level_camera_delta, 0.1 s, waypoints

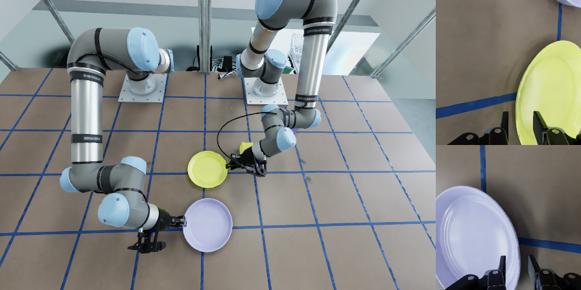R -98 765 89, 46 89 1, -89 46 -2, 29. L 102 772 336, -58 81 -2, -81 -58 -2, 29. Camera 815, 5 86 50, 100 -6 0

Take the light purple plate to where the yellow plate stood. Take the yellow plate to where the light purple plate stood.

R507520502501500501471 L491515501500500500471
